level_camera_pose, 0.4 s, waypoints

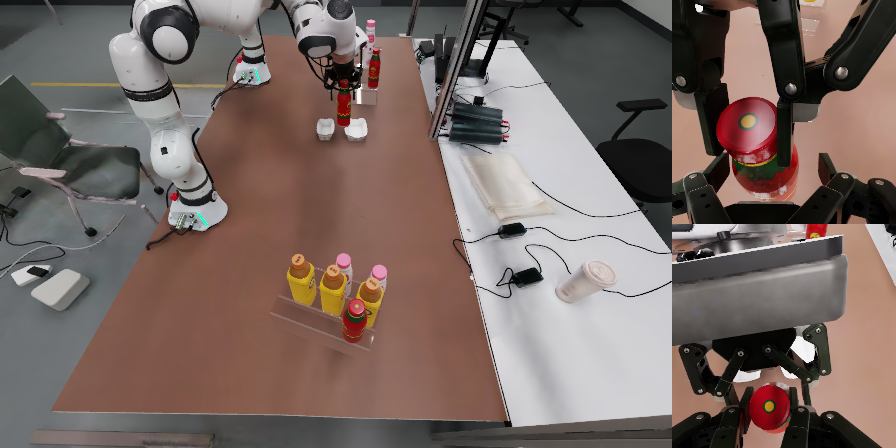R 35 595 1117, 8 85 53, 99 0 -14, 36. L 29 661 1116, 2 72 -69, -100 4 2, 81. Camera 930, 0 80 59, 100 0 0
R509649529508585553599500486036 L507665529502572431400504502081

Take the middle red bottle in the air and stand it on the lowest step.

R509649529508585553599500486000 L509667527500571430400500500082
